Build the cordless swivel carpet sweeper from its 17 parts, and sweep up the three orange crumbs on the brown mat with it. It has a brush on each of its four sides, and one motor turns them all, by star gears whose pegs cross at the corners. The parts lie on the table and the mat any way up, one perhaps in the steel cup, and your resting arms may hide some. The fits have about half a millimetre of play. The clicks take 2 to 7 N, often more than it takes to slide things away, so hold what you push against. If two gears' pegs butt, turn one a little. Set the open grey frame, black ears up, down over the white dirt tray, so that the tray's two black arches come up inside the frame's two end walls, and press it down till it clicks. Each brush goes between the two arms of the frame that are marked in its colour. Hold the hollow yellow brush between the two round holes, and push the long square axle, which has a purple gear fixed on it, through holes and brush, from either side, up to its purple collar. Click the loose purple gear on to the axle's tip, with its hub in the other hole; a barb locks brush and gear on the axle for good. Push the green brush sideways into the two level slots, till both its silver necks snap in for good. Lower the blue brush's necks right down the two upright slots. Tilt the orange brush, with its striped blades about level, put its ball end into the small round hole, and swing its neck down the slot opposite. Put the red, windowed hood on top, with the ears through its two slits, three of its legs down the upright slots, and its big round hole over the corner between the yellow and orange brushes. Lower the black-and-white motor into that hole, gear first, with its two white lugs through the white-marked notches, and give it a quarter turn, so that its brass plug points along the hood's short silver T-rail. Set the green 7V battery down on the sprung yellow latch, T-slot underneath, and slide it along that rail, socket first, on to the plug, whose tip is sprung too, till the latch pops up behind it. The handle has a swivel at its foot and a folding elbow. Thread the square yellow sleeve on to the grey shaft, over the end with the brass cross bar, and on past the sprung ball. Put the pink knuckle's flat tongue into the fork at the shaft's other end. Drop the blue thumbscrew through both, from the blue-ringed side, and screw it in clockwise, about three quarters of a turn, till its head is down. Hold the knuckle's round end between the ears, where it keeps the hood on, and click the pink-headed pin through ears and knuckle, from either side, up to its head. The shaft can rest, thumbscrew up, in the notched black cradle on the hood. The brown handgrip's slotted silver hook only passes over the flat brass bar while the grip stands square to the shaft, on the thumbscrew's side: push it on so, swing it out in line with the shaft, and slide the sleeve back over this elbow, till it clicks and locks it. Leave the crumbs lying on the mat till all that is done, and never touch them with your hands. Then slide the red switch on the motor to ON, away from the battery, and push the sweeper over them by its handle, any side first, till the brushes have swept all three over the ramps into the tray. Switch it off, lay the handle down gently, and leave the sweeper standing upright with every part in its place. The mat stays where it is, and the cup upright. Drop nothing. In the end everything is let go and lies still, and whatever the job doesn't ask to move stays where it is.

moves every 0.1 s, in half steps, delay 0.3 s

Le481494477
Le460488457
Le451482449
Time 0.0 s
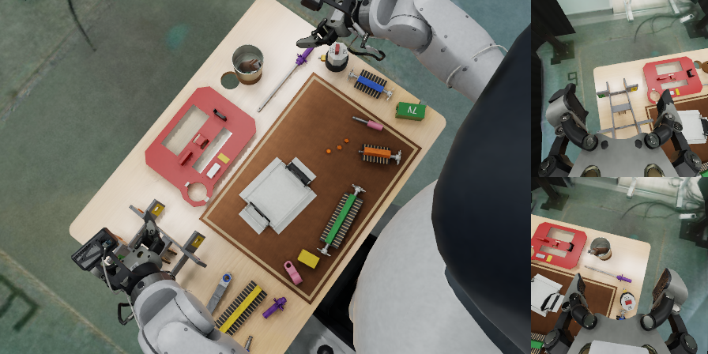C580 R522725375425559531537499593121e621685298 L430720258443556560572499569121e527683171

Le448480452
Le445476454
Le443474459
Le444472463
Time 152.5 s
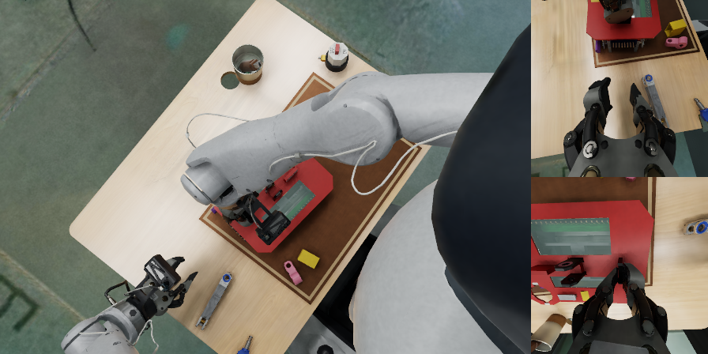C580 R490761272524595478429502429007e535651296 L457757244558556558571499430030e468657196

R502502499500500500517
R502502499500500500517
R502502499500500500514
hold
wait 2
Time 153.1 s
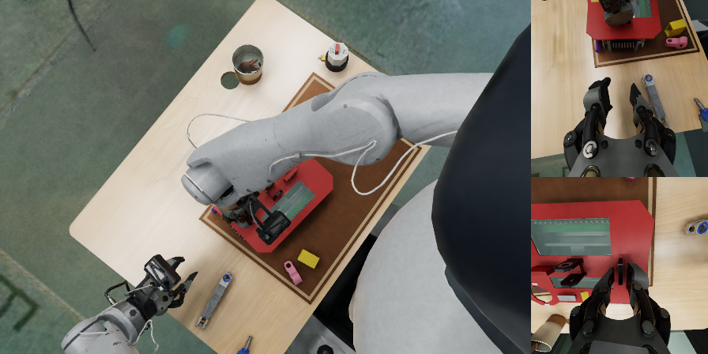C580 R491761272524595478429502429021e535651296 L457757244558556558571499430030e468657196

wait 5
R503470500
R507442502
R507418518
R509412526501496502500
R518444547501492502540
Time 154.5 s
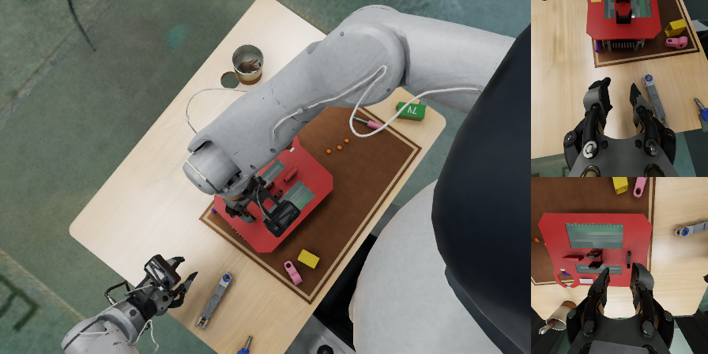C580 R495746277524595479432501426046e533633312 L457757244558556558571499430030e468657196

R532502574504488502500
R520500550503492500500e505480516
R522500549501494502500
R528500560501490502500
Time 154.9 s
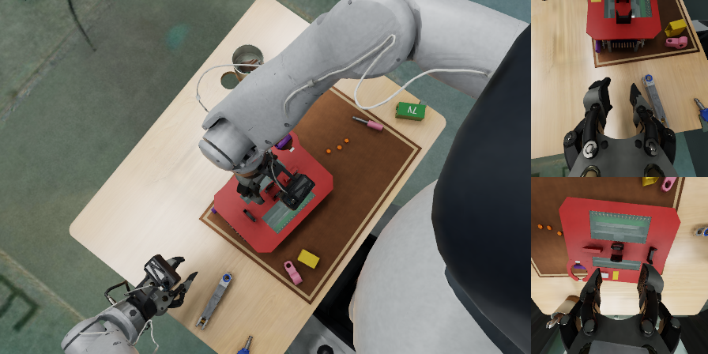C580 R501746289524595481438500421065e535628319 L457757244558556558571499430030e468657196

R533502576504488502500
R520500550501492502500
R522500549501494502500
R528502560501490502500
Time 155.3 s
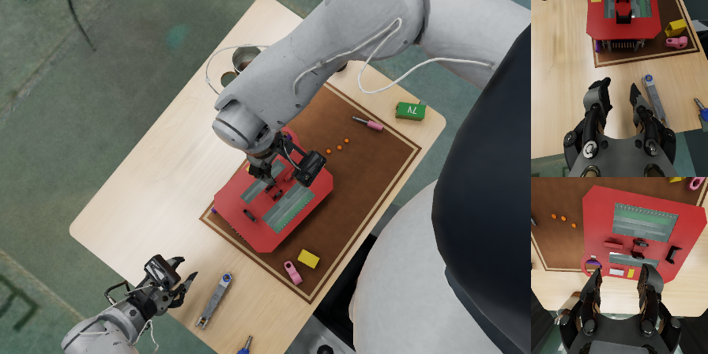C580 R507746299524596484444500417065e538625324 L457757244558556558571499430030e468657196

R534502573504488502500
R522500549503494500500
R522500549501494502500
R528500560501488502500e510484512
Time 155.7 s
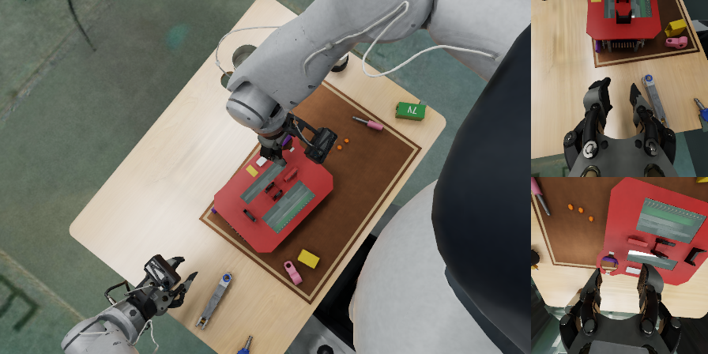C580 R511747308524596485449499414065e540623328 L457757244558556558571499430030e468657196

R535500575504488502500e511482514
R520500550504494502500
R522500549501494502500
R527502558500488503500
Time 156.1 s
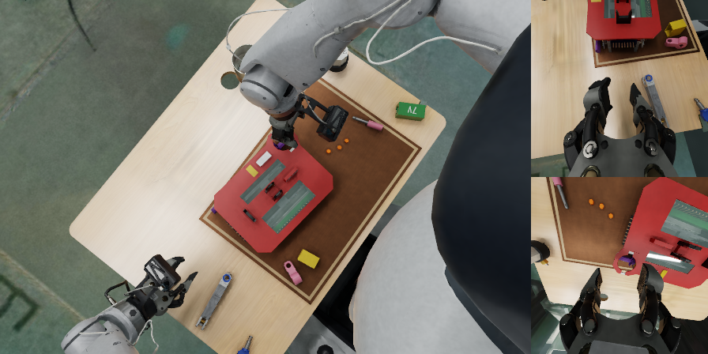C580 R517747320524596488456499410065e543620331 L457757244558556558571499430030e468657196

R535502575504490502500
R522500549503494500500
R523498548501494502500
R526500561501490502500
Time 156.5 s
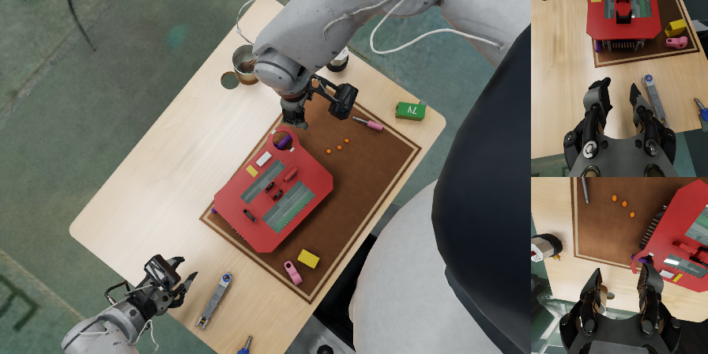C580 R523748331523597490463499407065e546619334 L457757244558556558571499430030e468657196

R535500575504490502500
R522500549503492503500
R522500549501492502500
R528500560501490502500
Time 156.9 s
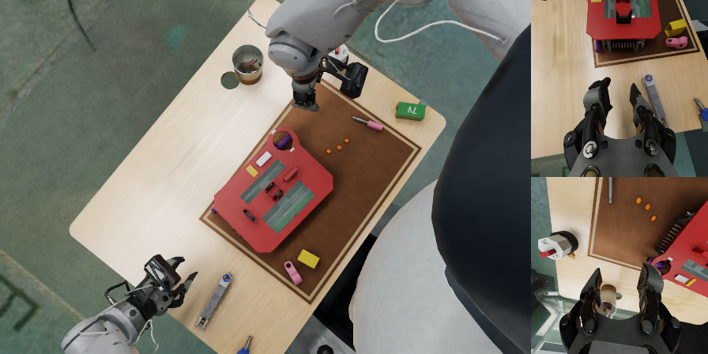C580 R528748341523597492469500405065e549618337 L457757244558556558571499430030e468657196

R536502573504490502500
R525502549503494500500e505500503
R523502548501494502500e503502503
R524502555501488502500
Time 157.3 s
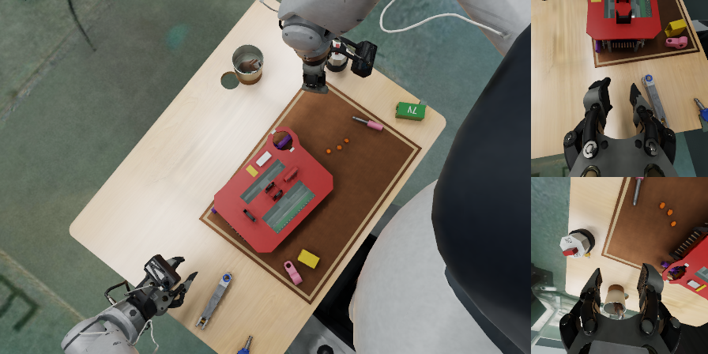C580 R533748352522597494476500403065e552618340 L457757244558556558571499430030e468657196

R532502562503490500500
R525502547503494500500
R521510535503496500500
R514516527500496500500
